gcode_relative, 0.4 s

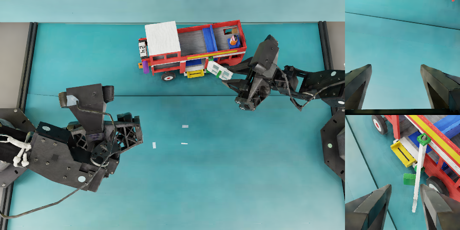R 177 -128 82, 37 75 -55, 90 -44 1, 29. L 31 158 180, 63 11 -77, 16 -99 -1, 53. Camera -149 8 809, 29 1 -96, 0 -100 -1

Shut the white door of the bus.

T1 G91 G1 X-18.2 Y26.2 Z-0.6 A0.2 B0.1 C-7.5 S29.7
T2 G91 G1 X0.0 Y0.0 Z0.0 A0.0 B0.0 C0.0 S51.3
